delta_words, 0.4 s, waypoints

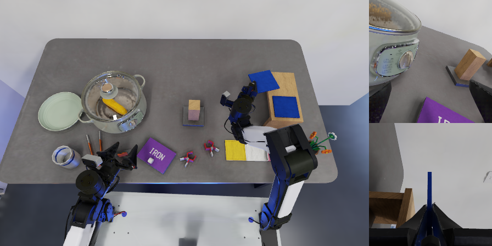R 282 705 492, 48 3 87, -1 -100 4, 5. L -210 724 234, 38 21 90, 87 -43 -26, 88. Camera 855, 0 91 41, 100 0 0

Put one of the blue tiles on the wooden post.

R left 84 up 14 near 39 tipaway 2 ccw 32 close 5
